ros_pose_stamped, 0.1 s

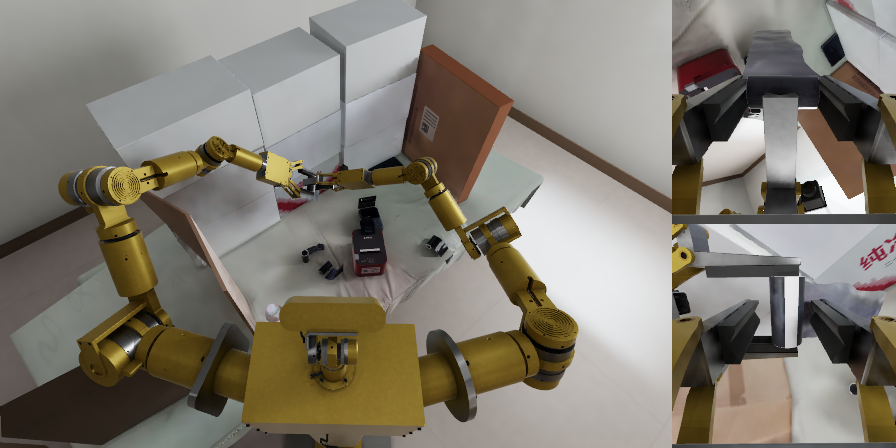R 589 94 347, 28 84 -46, 34 -54 -77, 46. L 592 96 343, 33 -56 -76, 90 -5 44, 54. Camera -193 -15 1255, 56 2 -83, 2 -100 -1
right_pose: {position: {x: 0.5890, y: 0.0937, z: 0.3467}, orientation: {x: -0.852, y: -0.080, z: -0.210, w: 0.473}}
right_gripper: {position: 0.0456}
left_pose: {position: {x: 0.5924, y: 0.0958, z: 0.3434}, orientation: {x: 0.724, y: 0.595, z: -0.053, w: 0.345}}
left_gripper: {position: 0.0543}

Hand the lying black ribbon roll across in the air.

right_pose: {position: {x: 0.5890, y: 0.0938, z: 0.3467}, orientation: {x: -0.852, y: -0.080, z: -0.210, w: 0.473}}
right_gripper: {position: 0.0393}
left_gripper: {position: 0.0468}
